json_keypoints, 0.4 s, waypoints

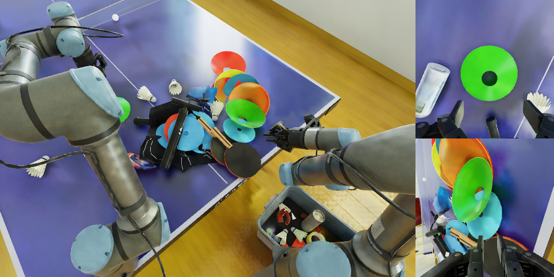R 467 -216 108, 44 63 -63, -37 -52 -77, 24. L 636 507 184, -1 -1 -100, 90 -43 -1, 88. Camera -102 -10 922, 55 4 -83, 7 -100 0
{"right": {"points": [413.4, -292.6, 183.9, 474.8, -205.1, 125.1, 458.5, -227.8, 90.9]}, "left": {"points": [636.8, 508.1, 304.0, 684.2, 484.2, 183.6, 587.3, 530.8, 184.3]}}

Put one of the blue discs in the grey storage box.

{"right": {"points": [424.6, -281.9, 104.1, 489.1, -186.1, 64.8, 477.0, -204.1, 26.2]}, "left": {"points": [636.7, 508.1, 304.0, 684.1, 484.2, 183.7, 587.1, 530.8, 184.3]}}
